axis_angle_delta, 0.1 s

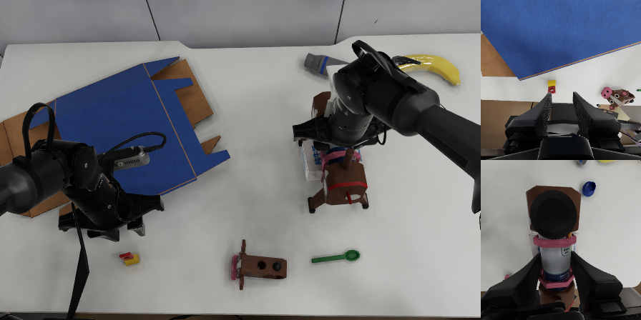R 324 -146 142, 9 0 -100, 9 -100 1, 49. L 186 212 99, -15 -11 -98, 18 -98 8, 38. Camera -11 -21 851, 40 5 -92, 1 -100 -5

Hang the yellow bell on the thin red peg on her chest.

right position: 0.7 1.1 0.6; rotation: 0.28 -0.59 0.76 3.2; gripper: 0.5
left position: -1.4 1.4 -0.8; rotation: 0.40 0.82 0.42 6.2; gripper: 3.7
